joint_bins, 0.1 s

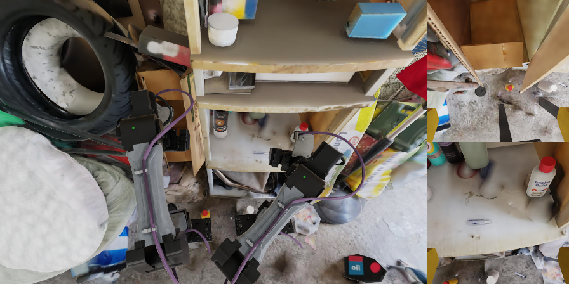R joints -50 37 44 -56 -31 -26, 185 -241 707, 75 -11 -65, -19 -98 -5, 93. L joints 7 65 82 -81 7 12, 230 159 775, 44 -7 -90, -11 -99 2, 93. Camera -127 35 1349, 51 -3 -86, -8 -100 -2

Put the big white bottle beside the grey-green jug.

125 132 129 128 129 127 255 124 124 123 128 129 127 255
